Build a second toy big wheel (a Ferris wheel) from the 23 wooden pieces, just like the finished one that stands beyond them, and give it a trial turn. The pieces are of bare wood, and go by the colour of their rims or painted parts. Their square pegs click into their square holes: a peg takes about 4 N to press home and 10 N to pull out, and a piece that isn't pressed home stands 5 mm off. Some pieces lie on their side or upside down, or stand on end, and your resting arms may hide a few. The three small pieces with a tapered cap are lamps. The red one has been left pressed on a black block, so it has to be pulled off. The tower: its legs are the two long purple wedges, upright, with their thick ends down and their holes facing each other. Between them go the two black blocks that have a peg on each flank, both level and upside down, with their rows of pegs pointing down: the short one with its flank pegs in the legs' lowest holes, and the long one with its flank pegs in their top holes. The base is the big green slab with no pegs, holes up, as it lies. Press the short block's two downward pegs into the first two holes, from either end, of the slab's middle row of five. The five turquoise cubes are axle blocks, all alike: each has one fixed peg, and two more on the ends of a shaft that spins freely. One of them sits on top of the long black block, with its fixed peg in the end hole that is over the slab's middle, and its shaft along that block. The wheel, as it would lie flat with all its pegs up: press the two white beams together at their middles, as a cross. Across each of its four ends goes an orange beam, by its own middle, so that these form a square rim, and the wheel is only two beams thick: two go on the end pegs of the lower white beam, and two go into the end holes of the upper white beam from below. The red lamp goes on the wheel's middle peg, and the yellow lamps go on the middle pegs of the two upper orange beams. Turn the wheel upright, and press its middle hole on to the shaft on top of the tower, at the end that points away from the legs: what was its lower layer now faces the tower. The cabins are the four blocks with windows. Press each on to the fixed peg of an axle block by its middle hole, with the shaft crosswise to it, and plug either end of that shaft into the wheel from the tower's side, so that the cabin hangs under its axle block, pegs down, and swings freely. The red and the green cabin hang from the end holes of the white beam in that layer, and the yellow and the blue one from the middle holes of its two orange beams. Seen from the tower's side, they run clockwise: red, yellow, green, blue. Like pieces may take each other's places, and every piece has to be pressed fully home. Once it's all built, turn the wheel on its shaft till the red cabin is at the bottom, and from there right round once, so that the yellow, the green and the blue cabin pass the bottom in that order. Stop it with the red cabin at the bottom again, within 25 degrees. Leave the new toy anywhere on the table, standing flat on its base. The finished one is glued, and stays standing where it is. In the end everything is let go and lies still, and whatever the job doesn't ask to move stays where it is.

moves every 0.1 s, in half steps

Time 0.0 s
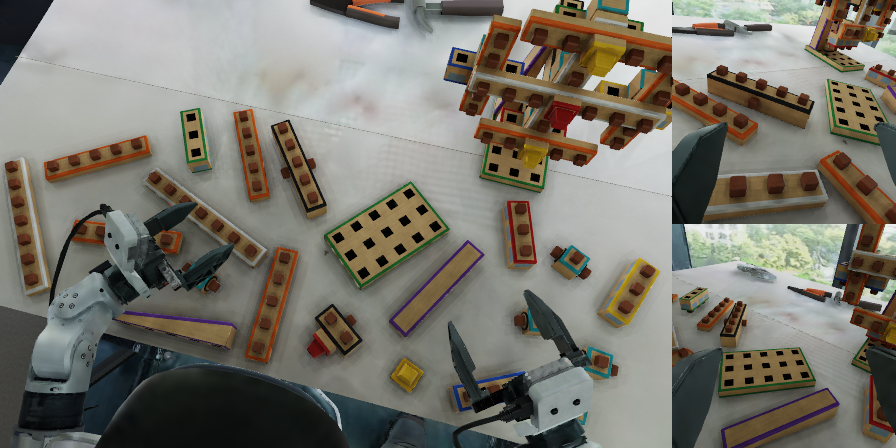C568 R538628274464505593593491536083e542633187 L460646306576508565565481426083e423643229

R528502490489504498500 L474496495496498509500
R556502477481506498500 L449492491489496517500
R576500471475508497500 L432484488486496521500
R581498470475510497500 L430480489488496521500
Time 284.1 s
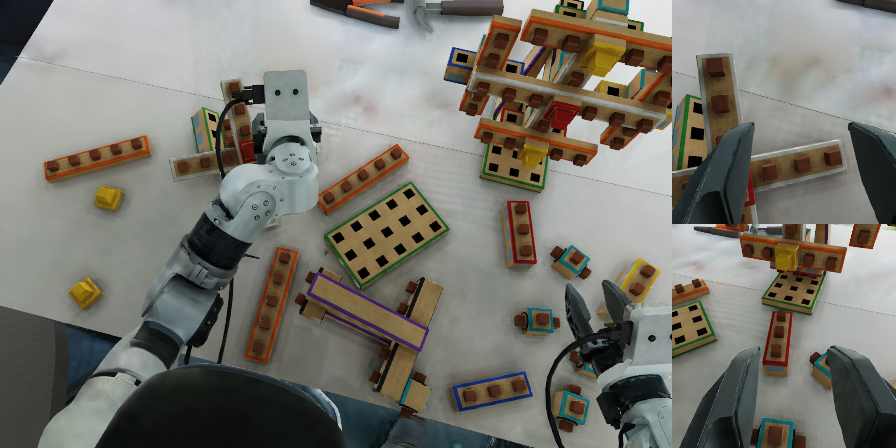C568 R570639283493531595600501507039e566589212 L480642345484551585599510513054e457630276

L463514500489480507500
L464512502489480507500
L460512503490478508500
L476506501493486506500
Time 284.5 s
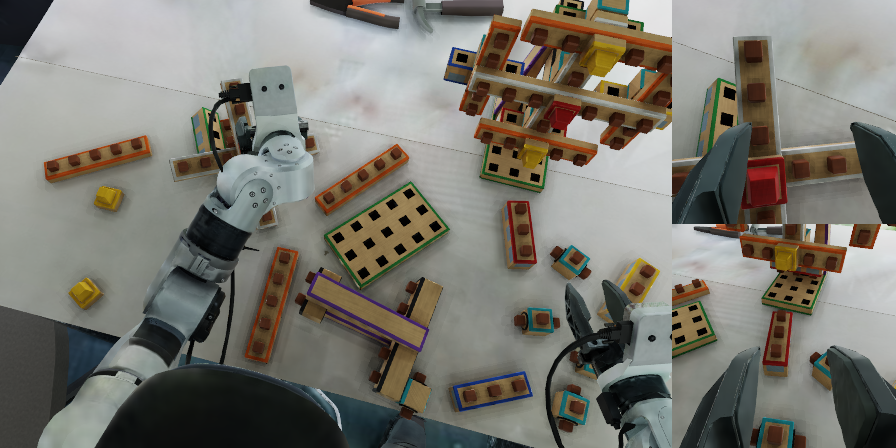C568 R570639283493531595600501507039e566589212 L473645346473556578596515523055e458628277

L482504500495488503500
L482502502495488503500
L482504502495488505500
L482504502497490505500
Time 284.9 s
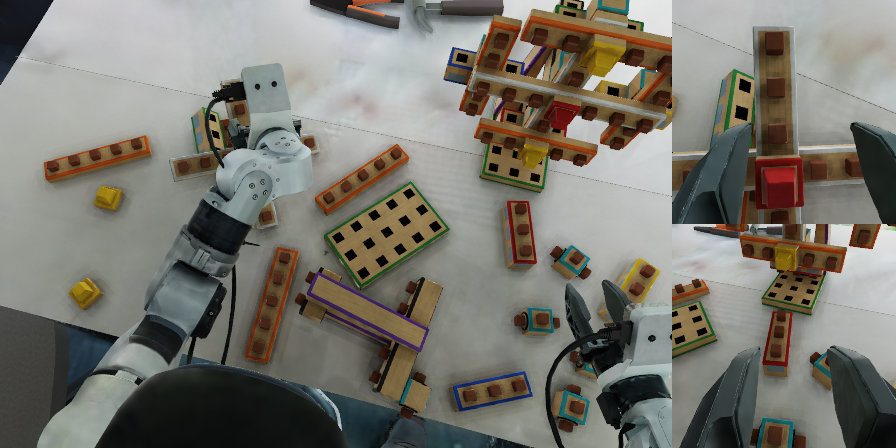C568 R570639283493531595600501507039e566589212 L470647346467558574594517529055e459627277

L482502502497490505500
L482498502497490505500
L482498502497490505500
L488498503499494504500
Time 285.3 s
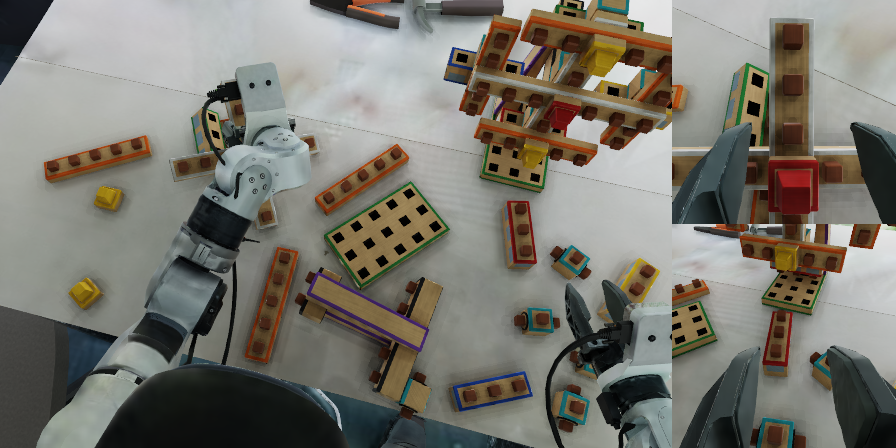C568 R570639283493531595600501507039e566589212 L468648346462560570592519533055e459626278

L493496504
L497492503
L498492502
L498492502
L498490502
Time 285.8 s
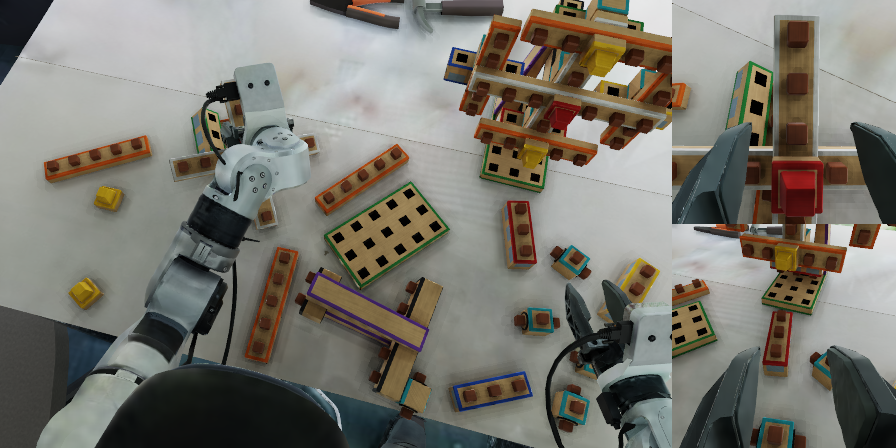C568 R570639283493531595600501507039e566589212 L467648346461560570592520534055e459626278

L498492502
L498494502
hold
hold
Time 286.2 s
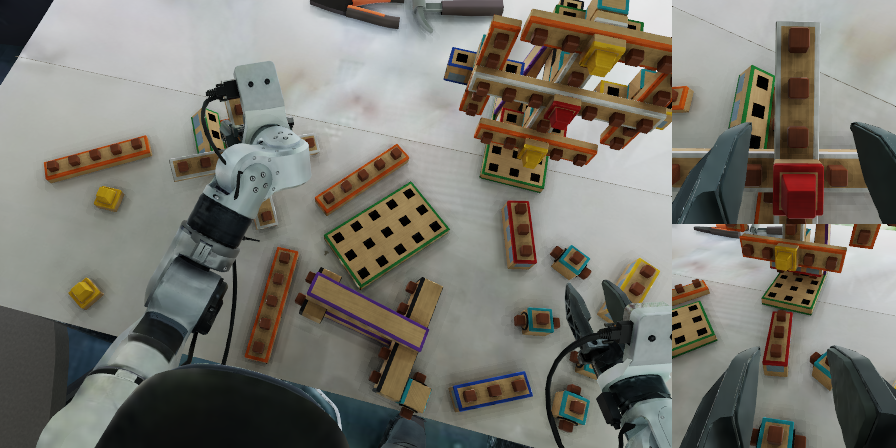C568 R570639283493531595600501507039e566589212 L467647346461559570592520534055e459625278

hold
L494508511
L490514521
L487520523498498502500
L488520519
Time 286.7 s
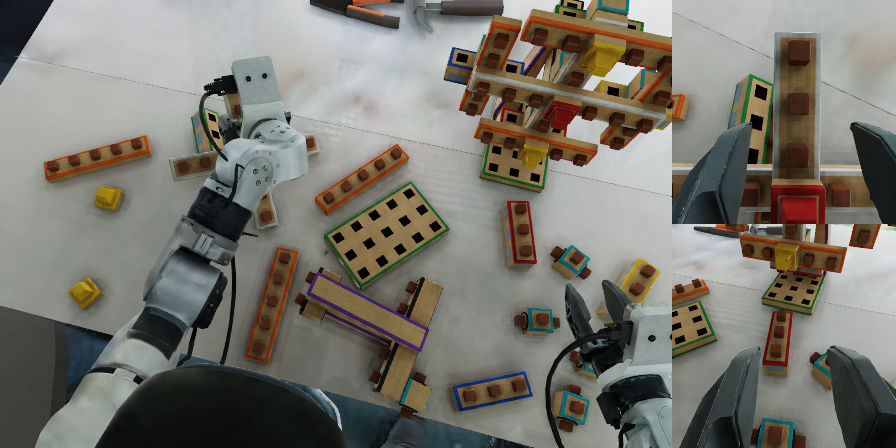C568 R570639283493531595600501507039e566589212 L465648349460559571592520535055e460623279

L489520515
L492518512
L492516510
L492514510
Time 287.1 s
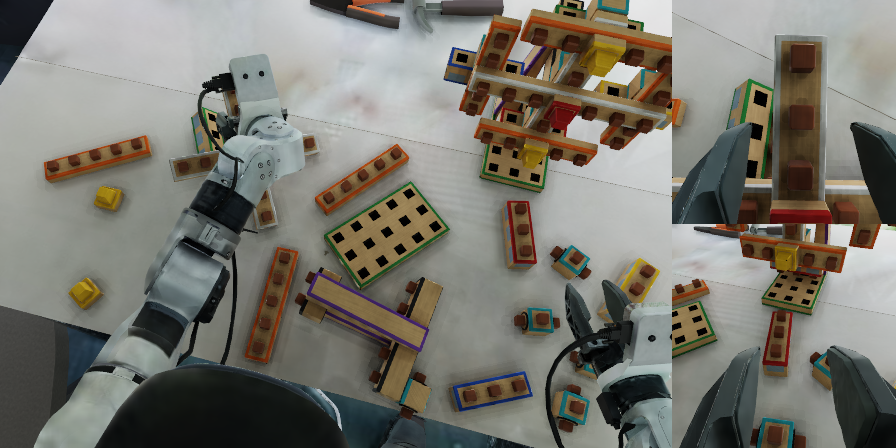C568 R570639283493531595600501507039e566589212 L464651352460559570591521535055e461621280

L492514510
L493512508
L497510505
L500506502
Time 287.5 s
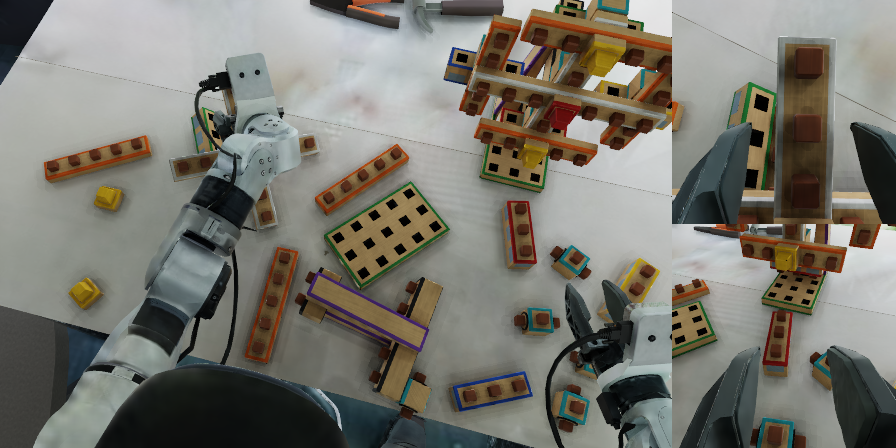C568 R570639283493531595600501507039e566589212 L463652353459559570591521536055e461619280

L502504500500502500460
L503504497500502500460
L503504497498502500460
L500504498498500500470
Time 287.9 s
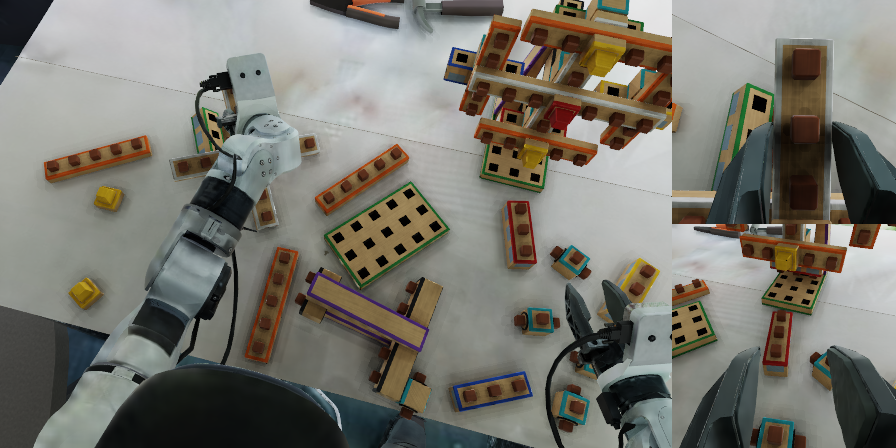C568 R570639283493531595600501507039e566589212 L463652353460559570591520535031e461619280

L500504498498500500470
L502504498498500500470
L502504498
L502504498
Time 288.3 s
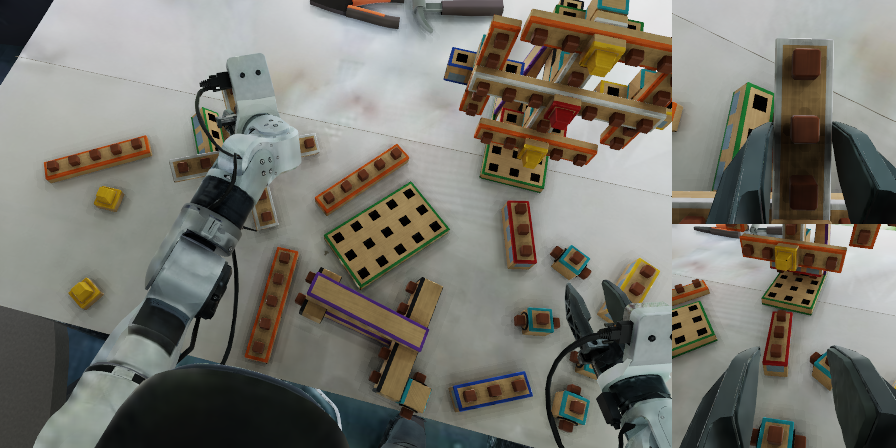C568 R570639283493531595600501507039e566589212 L463652353460559570591521535031e461619280

hold
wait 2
L502476500
L502448500
L504436491502512502490
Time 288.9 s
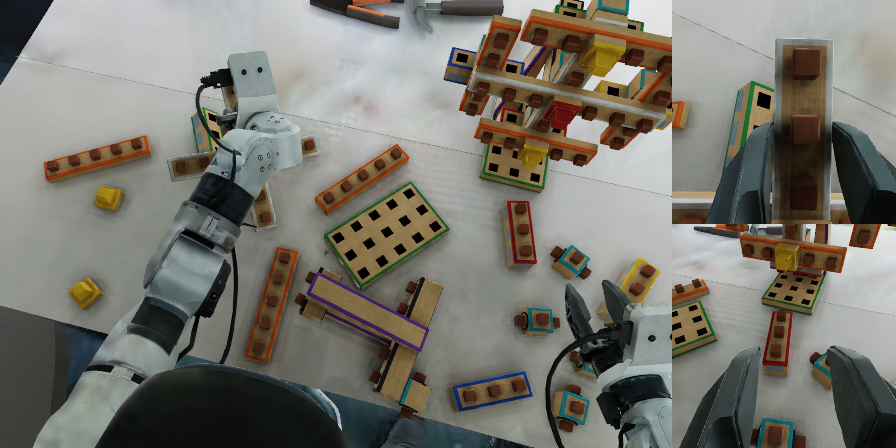C568 R570639283493531595600501507039e566589212 L463649352459560569591523533031e460619280

L501434487509520502490
L507450476510534506490
L514462470510540508490
L513470466510544508490
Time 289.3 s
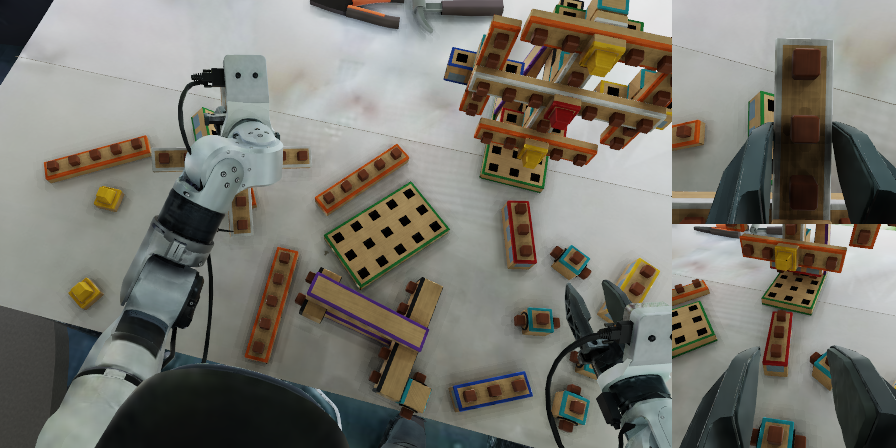C568 R570639283493531595600501507039e566589212 L463644348469557576594527519031e453625279

L513470464510544508490
L513472464508544508490
L514476462508544507490
L512480462508544508490
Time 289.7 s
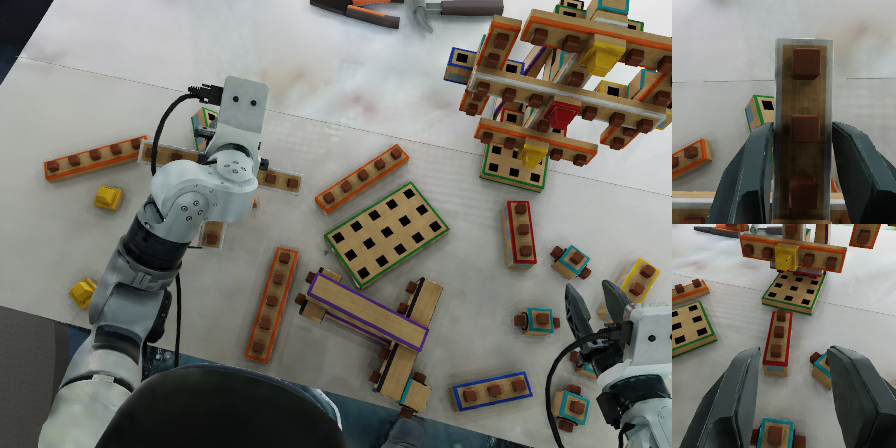C568 R570639283493531595600501507039e566589212 L465641340489553584594534492031e442629275

L512480461508544508490
L512480461506544507490
L512482461506544507490
L510482461506542507490e429470477
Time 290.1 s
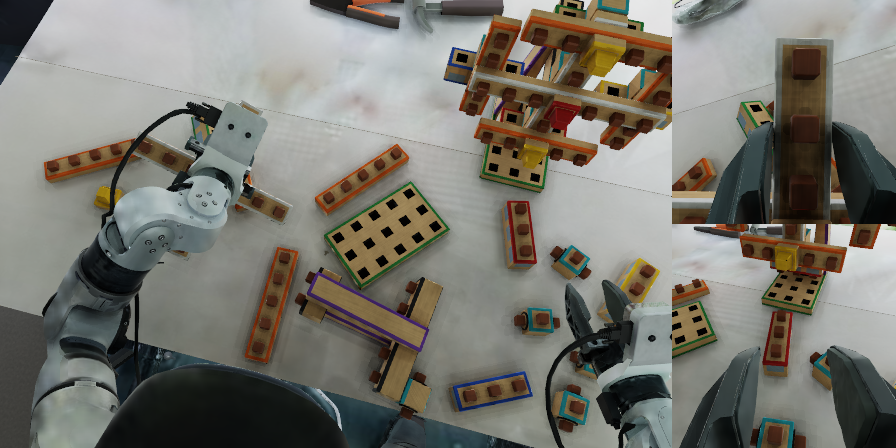C568 R570639283493531595600501507039e566589212 L466639333508551586586541468031e432628271

L509482459508542507490e430464472
L511484459505542505490
L514484460505542505490
L508480463506540507490
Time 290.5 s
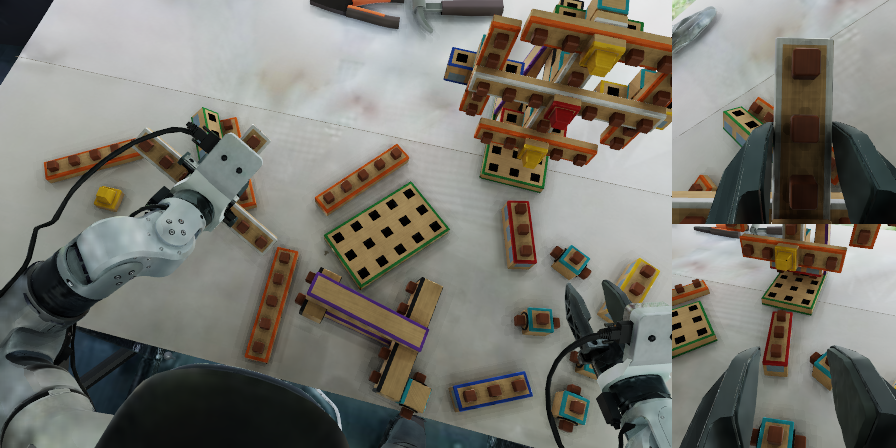C568 R570639283493531595600501507039e566589212 L468639324527552581571545447031e420622266

L508482461504540509490
L507488459500540510490
L507492459498538511490
L507500457495536513490
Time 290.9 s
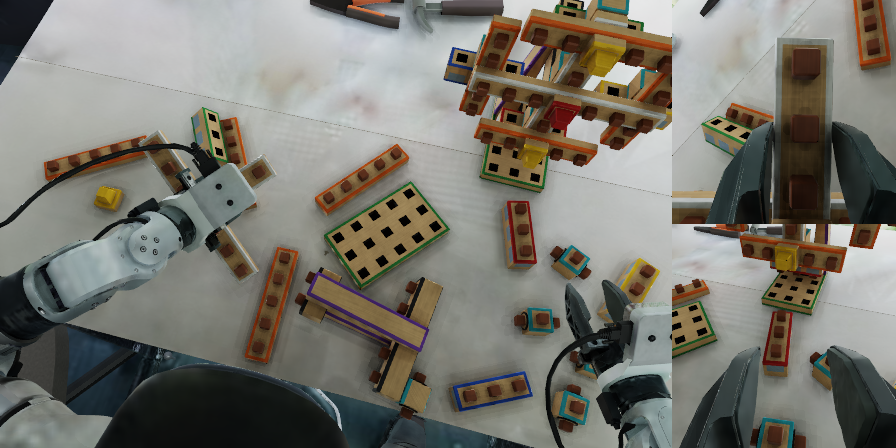C568 R570639283493531595600501507039e566589212 L469640316542558570552548429031e414614261

L507502457493534516490
L505508456490532519490
L503514456486532521490
L503516456484530522490
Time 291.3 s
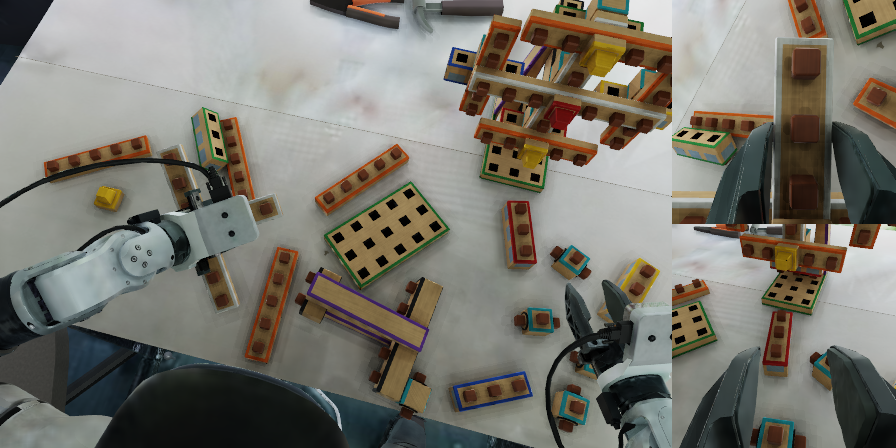C568 R570639283493531595600501507039e566589212 L471643307547568556532545417031e412609259

L501518457484530522490
L498520455484528522490
L496522456485528524490
L498522455485528524490
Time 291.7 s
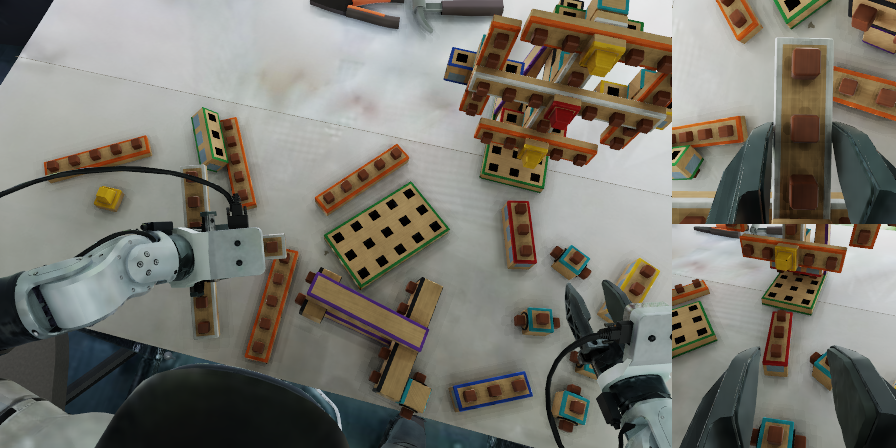C568 R570639283493531595600501507039e566589212 L472648298547580537509537408031e412606260

L494524456483528524490
L497524460482526522490
L499522466486522520490
L498518472489518517490
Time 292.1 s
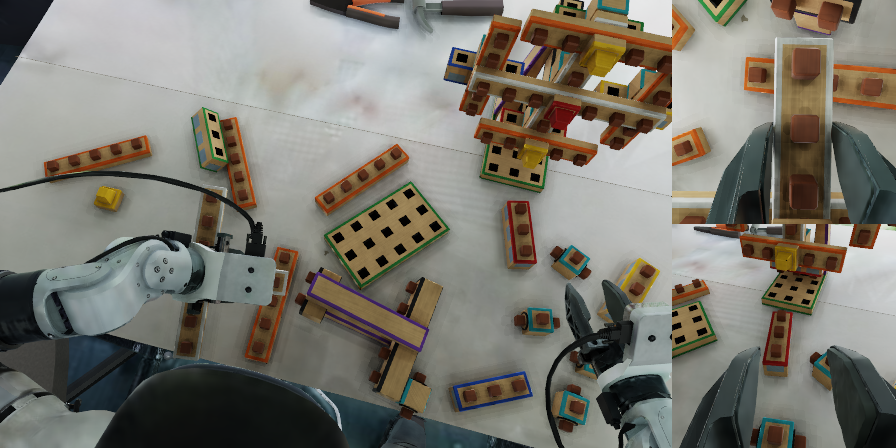C568 R570639283493531595600501507039e566589212 L473652289541589520487527404031e415606263

L494518483494512511490
L497516495497506507490
L500514500498504502490
L500512502
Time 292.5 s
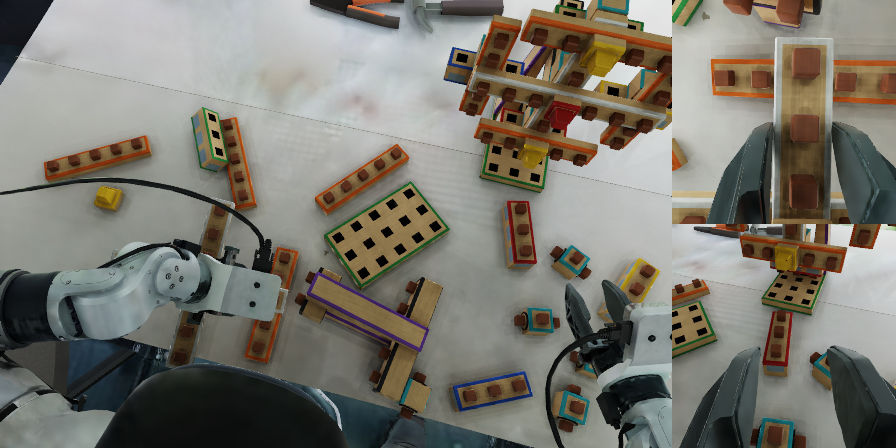C568 R570639283493531595600501507039e566589212 L472656285536593512479521404031e416607265

L499510504502502502490
L501510504500502502490
L501508506
L498504509
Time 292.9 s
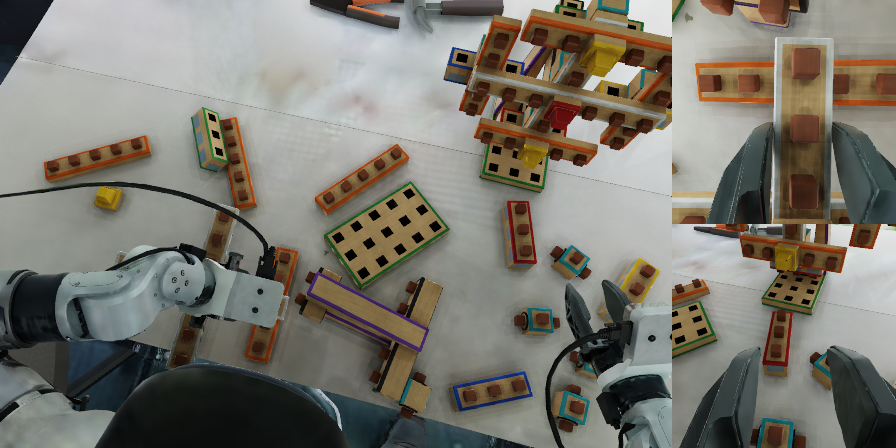C568 R570639283493531595600501507039e566589212 L472659284535593510476519405031e416608265

L498498511
L500496510
L500496510
L498496511
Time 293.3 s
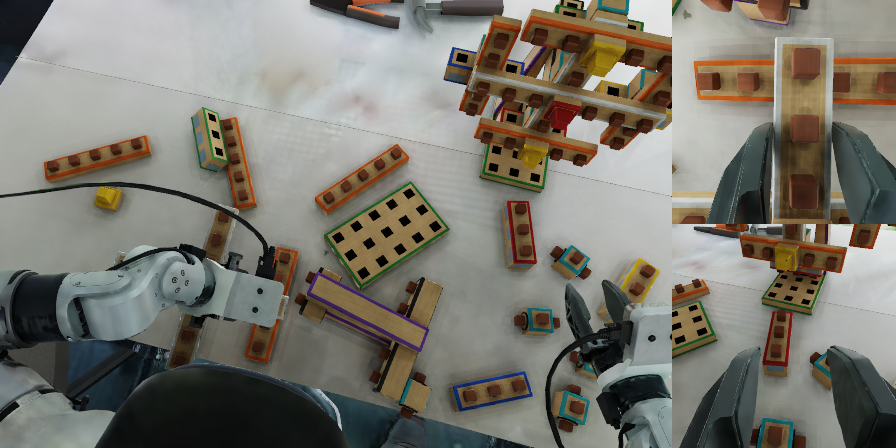C568 R570639283493531595600501507039e566589212 L472659284535593510476519405031e416608265

L500496510e500490500
L500494510
L499498504
hold
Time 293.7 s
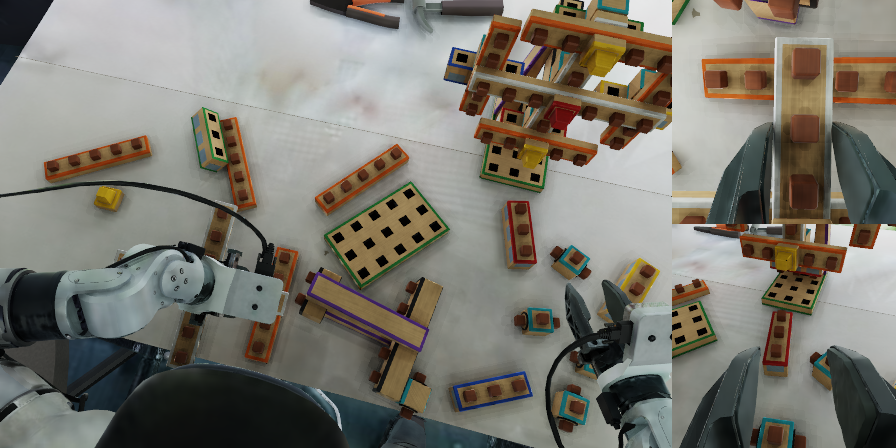C568 R570639283493531595600501507039e566589212 L472659285535593511477520405031e416607265

hold
hold
L498500502
L497502503500502502490
L497508503
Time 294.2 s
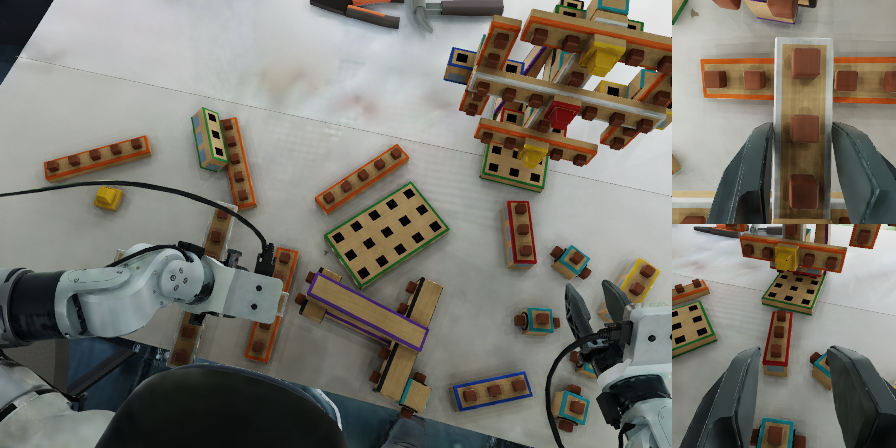C568 R570639283493531595600501507039e566589212 L472659285535593511477520405031e416607265

L497512503
L498512502
L500510502
L501506504
